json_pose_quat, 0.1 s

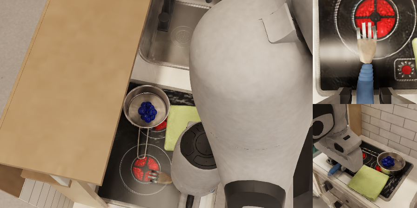R 296 100 18, 0 0 -100, -2 -100 0, 34. Camera 332 261 808, 8 -37 -92, -98 -21 0
{"arm": {"position": [0.296, 0.100, 0.018], "rotation": [0.000, -1.000, 0.010, 0.001], "gripper": 0.034}}

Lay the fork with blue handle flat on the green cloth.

{"arm": {"position": [0.297, 0.101, 0.017], "rotation": [0.001, -1.000, 0.011, 0.001], "gripper": 0.027}}
